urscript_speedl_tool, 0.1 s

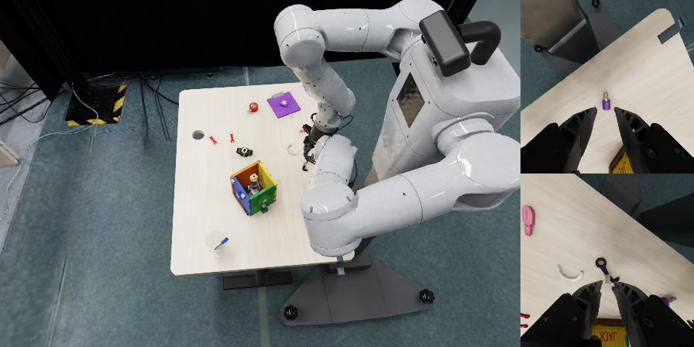R 172 1018 666, -21 97 -14, 57 0 -82, 21. L 196 999 497, -1 100 1, -50 0 -87, 28. Camera 1071, 0 86 50, 100 0 0

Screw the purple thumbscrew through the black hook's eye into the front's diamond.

speedl(in_tool([0.000, 0.000, 0.000, 0.00, 0.00, 0.00]), a=5) # right
rq_move(185) # right
speedl(in_tool([-0.010, 0.004, 0.052, -0.01, 0.00, -0.07]), a=5) # left
rq_move(162) # left
